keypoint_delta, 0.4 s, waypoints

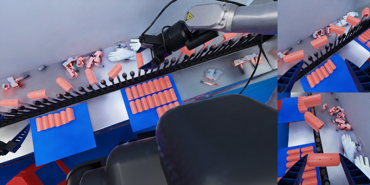R 9 592 300, -70 71 -11, -15 0 99, 74. L -460 528 12, 22 57 79, 96 1 -28, 102. Camera 843, 0 97 24, 100 0 0

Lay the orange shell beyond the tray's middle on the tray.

R500468498500500507502501492
